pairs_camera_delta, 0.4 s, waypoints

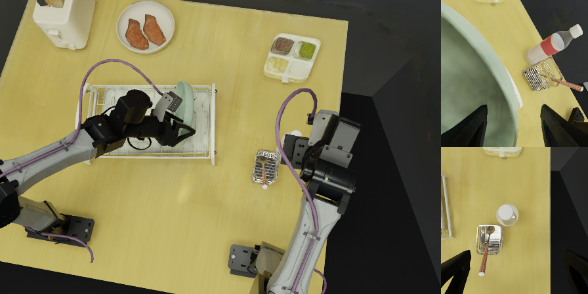R 213 1 807, 10 -23 97, 99 14 -7, 90. L -95 -54 947, 81 -1 58, 53 45 -72, 51. Camera 1092, -1 -26 -97

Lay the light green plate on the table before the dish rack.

L: position x=+0 y=+0 z=+0 rotation rx=-0.2 ry=+0.1 rz=+0.0 grip=-51
